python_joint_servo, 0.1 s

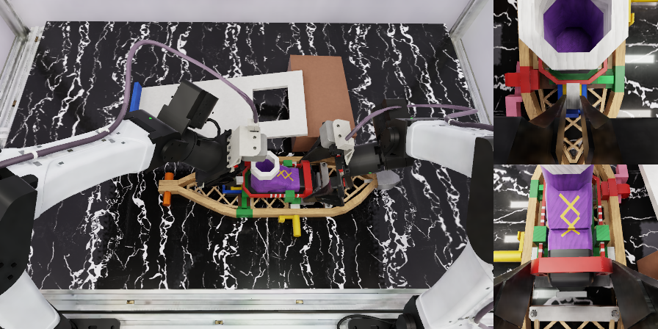R joints 2 107 56 -35 -69 -86, 297 -146 51, -1 93 -38, 100 1 -1, 82. L joints -36 106 67 -22 35 44, 294 6 60, 0 -70 -71, -100 -1 1, 13. Camera -10 -11 724, 45 -1 -89, 0 -100 1
right.servo_j([0.040, 1.863, 0.970, -0.613, -1.196, -1.498])
right.gripper.move(0.082)
left.servo_j([-0.626, 1.856, 1.177, -0.376, 0.612, 0.768])
left.gripper.move(0.013)

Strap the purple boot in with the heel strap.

right.servo_j([0.040, 1.863, 0.970, -0.612, -1.196, -1.498])
right.gripper.move(0.069)
left.servo_j([-0.657, 1.875, 1.199, -0.345, 0.612, 0.741])
left.gripper.move(0.000)
